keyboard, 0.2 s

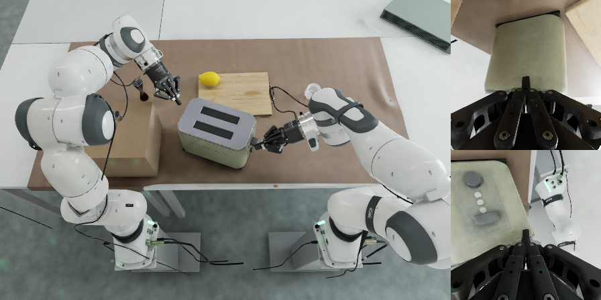R 97 956 472, -87 46 -17, 0 -35 -94, 0. L -203 953 668, 51 69 -52, 65 9 76, 1. Camera 1131, -2 90 43, 100 2 0

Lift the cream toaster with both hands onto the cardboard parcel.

R> a4 f13 w3 L> d5 f12 s3 x1
